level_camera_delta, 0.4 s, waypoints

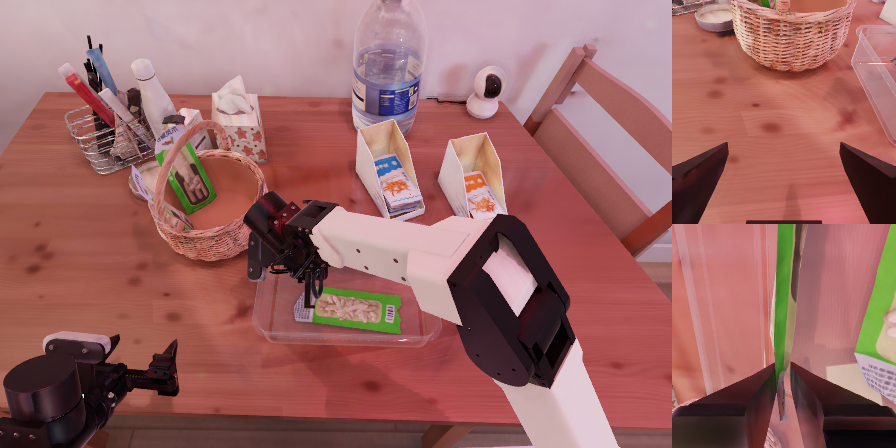R -40 643 405, 2 87 50, -2 50 -87, 9. L -278 604 229, 12 57 82, 99 -6 -11, 88. Camera 696, 0 80 59, 100 0 0

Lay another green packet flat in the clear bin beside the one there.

R503499490499500499514 L500500500
